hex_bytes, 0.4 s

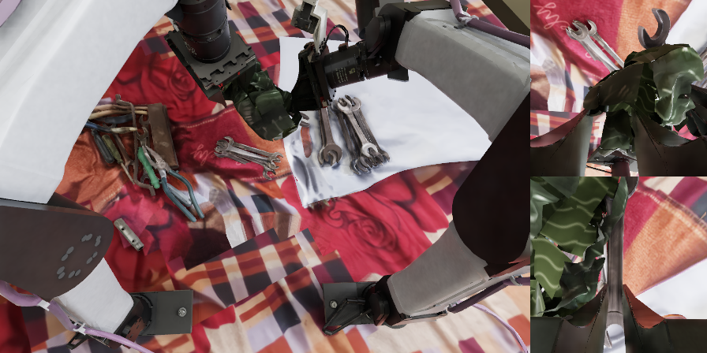R 52 445 274, -85 52 4, 34 49 80, 12. L -51 373 250, -3 98 20, 81 -9 58, 36. Camera 584, 1 96 27, 100 -2 0

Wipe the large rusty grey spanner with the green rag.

800800800800800800FFF86F7C87FF7FB807803D0C
